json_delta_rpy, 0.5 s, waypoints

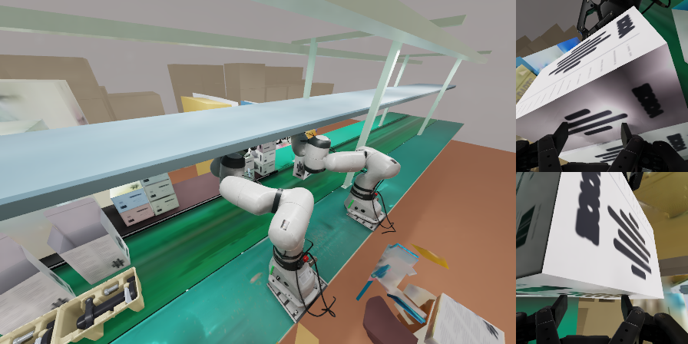R 785 -242 277, 72 48 -51, 58 1 82, 70. L 791 -82 270, 31 -85 -43, -84 -3 -55, 71. Camera -245 678 790, 67 -52 -53, -61 -79 1

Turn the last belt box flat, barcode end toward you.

{"right": {"position": {"x": -18.6, "y": -38.0, "z": 2.5}, "rotation": {"roll": 0.8, "pitch": 0.3, "yaw": -1.1}}, "left": {"position": {"x": -15.2, "y": 20.0, "z": -5.9}, "rotation": {"roll": 3.1, "pitch": 3.5, "yaw": -3.1}}}
